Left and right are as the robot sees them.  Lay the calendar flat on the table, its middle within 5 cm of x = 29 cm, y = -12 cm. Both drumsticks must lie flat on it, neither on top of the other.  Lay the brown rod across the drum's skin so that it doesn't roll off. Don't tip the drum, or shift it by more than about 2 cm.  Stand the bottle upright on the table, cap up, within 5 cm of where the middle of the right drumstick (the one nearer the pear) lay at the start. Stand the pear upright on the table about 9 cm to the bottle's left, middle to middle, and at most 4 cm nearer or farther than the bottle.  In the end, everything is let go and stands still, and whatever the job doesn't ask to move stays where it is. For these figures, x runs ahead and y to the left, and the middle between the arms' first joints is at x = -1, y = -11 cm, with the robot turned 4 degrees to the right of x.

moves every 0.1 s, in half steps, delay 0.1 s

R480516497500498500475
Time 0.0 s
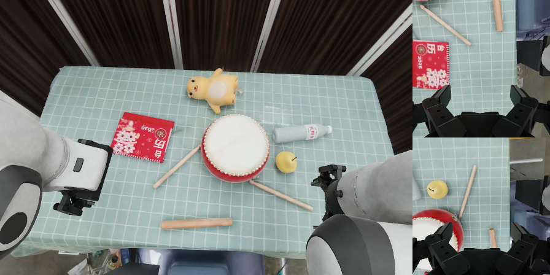C568 R561631263500600501490501401085e550548144 L437632275499600500487500401085e425548157

R458534494500498500475
R436552491500496500478
R419568489500496500488
R415574489
R438560493
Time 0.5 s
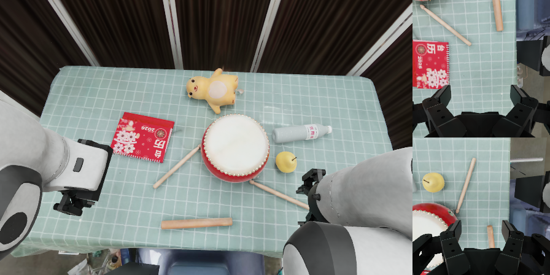C568 R553636262501600500493500400059e550548144 L437632275499600500487500401085e425548157

R440560492502500502500
R436562495502500502500
R426570493500498502500
R440558492
R438562493
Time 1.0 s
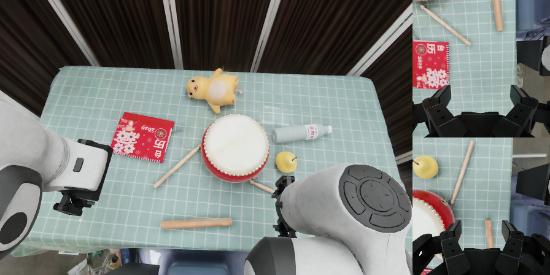C568 R542645260501600501495501400059e551547145 L437632275499600500487500401085e425548157

R434564495500500502500
R424572493
R440560492
R438562491498498500500
R436564493
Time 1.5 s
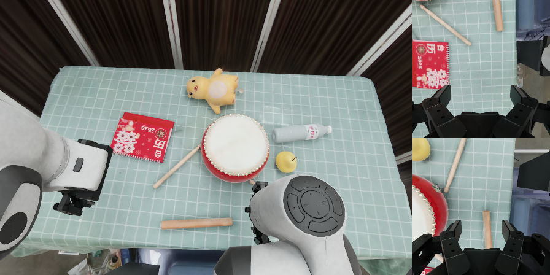C568 R531654259501600501498501400059e552545150 L437632275499600500487500401085e425548157

R426572491500498502500
R440560492
R438564491
R436566491498500502500
R425572489
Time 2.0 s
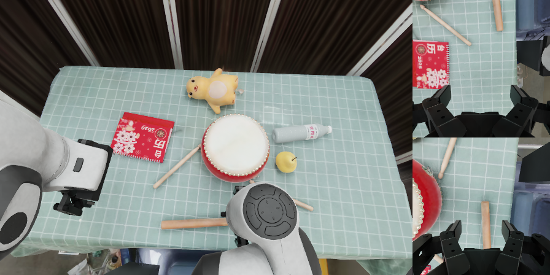C568 R520662258501600501500501400059e551542158 L437632275499600500487500401085e425548157

R439562488
R435564489498500502500
R432566491498498502500
R422572491
R436558493
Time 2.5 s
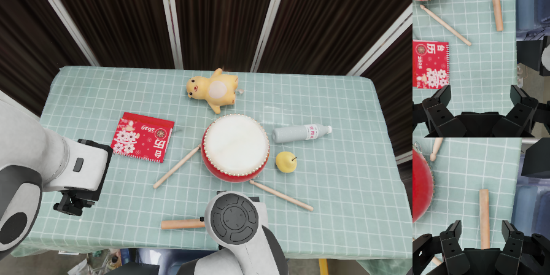C568 R510672256501600502503502400059e548540168 L437632275499600500487500401085e425548157

R434564495496500502500
R438564499
R440564498498498502500
R444562498
R456552500
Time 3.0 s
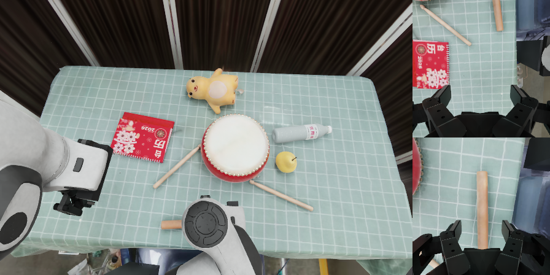C568 R499681254501600501505501400059e544539181 L437632275499600500487500401085e425548157

R466546501
R474542503
R478540505
R482536503
R482534503
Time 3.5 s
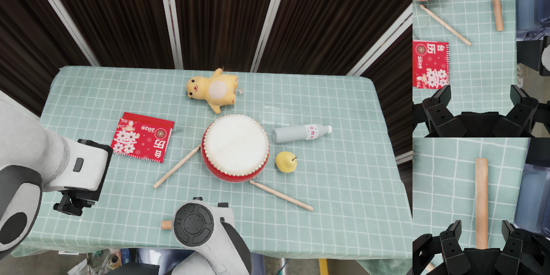C568 R495687254501600501505501400059e541540190 L437632275499600500487500401085e425548157

R482532503
R482532503
R482530501
R486524501
R488518500
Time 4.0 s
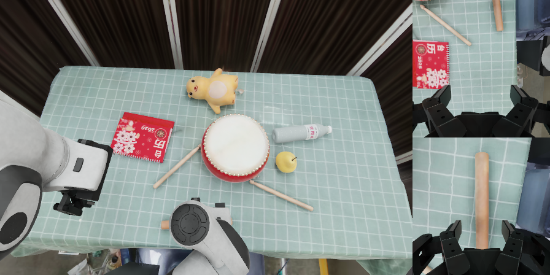C568 R493691254501600501505501400059e540541196 L437632275499600500487500401085e425548157

R490514502
R492512504
R492512502
R494512500
R494508500
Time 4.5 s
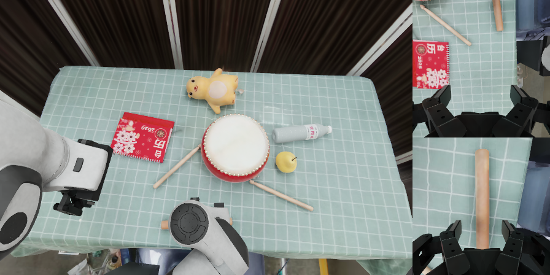C568 R493692254500600501505501400059e540542198 L437632275499600500487500401085e425548157

R496504500
hold
hold
hold
hold
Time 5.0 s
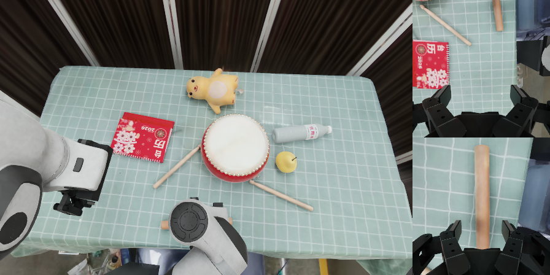C568 R492693254500600500504500400059e540542200 L437632275499600500487500401085e425548157

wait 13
R504500498
R504502496
R504520496
R506536496498498498500
R504542496
R498550498
R494550498
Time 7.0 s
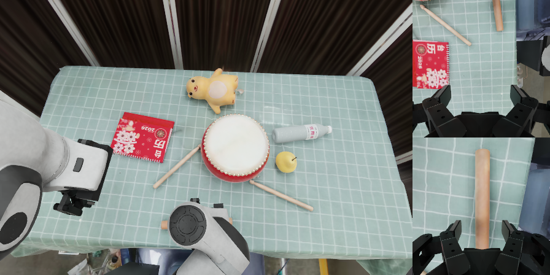C568 R494694254502600501506501400059e540543202 L437632275499600500487500401085e425548157

R490548498496502504500
R488538498496502504500
R486534501
R484532505
R484532507
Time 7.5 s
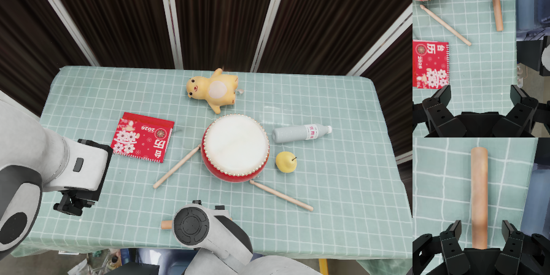C568 R495700253502600501506501400059e539545208 L437632275499600500487500401085e425548157

R484534507
R484532507
R484528507
R484522509
R484518509
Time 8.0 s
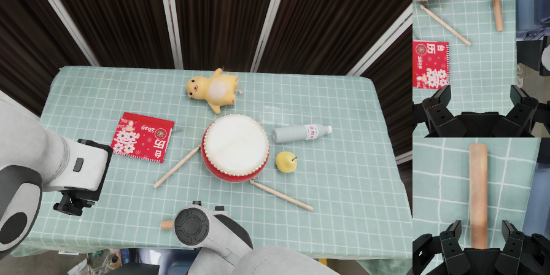C568 R494703252502600501506500400059e538546211 L437632275499600500487500401085e425548157

R486516509
R486514509
R488514506
R492510504498500502460
R496506502500500502460
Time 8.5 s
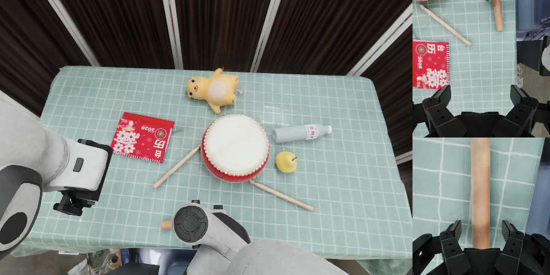C568 R493704253501600500505500400056e538547214 L437632275499600500487500401085e425548157

R498502502500500502460
R500498500500500500460
R502496500500500500463
R502496500502500500473
R502496500502500500474
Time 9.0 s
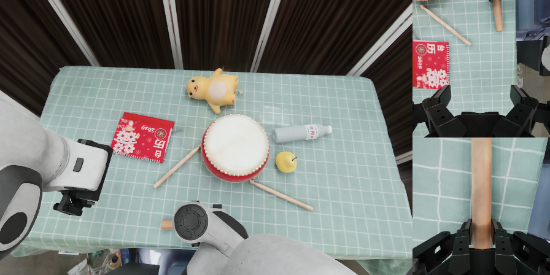C568 R492705254500600500505500400026e537548215 L437632275499600500487500401085e425548157

R502496500500500500474
R502496500
R502496500
R502496500
R502496500
R502496500
R502496500
R502496500
R502496500
R504498500
R504498498
